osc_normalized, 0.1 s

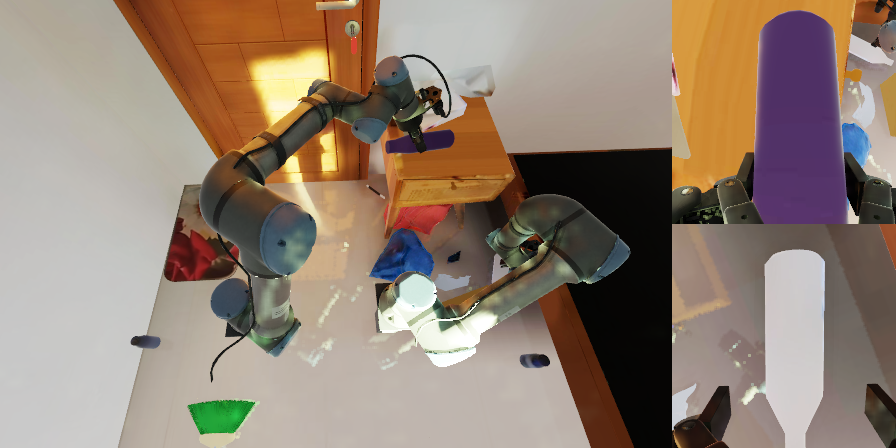R 195 -853 148, 16 -6 -99, -37 -93 -1, 88. L 452 -327 728, 9 -46 -88, -99 -15 -2, 59. Camera -196 -46 1429, 46 0 -89, -4 -100 -2

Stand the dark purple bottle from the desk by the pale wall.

[0.000, 0.000, 0.000, 0.000, 0.000, 0.000, -1.00, -0.024, 0.177, -0.007, 0.023, -0.012, -0.001, 0.54]
